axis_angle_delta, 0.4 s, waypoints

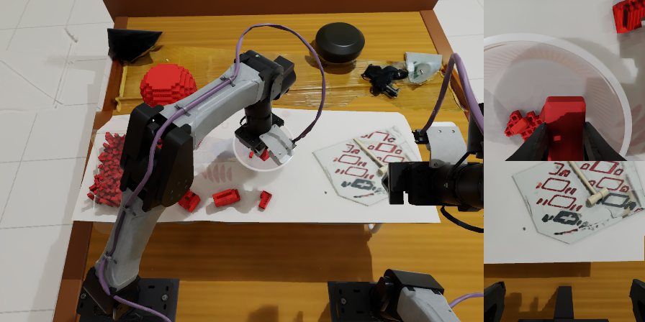R 195 -289 221, 41 1 -91, 0 -100 -1, 89. L 342 -21 78, -13 -7 -99, -70 71 4, 23. Camera -1 0 700, 44 4 -89, 2 -100 -4

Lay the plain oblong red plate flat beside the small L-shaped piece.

right position: 0.0 0.0 0.0; gripper: 8.9
left position: 0.2 0.0 2.1; rotation: -0.59 -0.81 0.00 1.9; gripper: 1.6
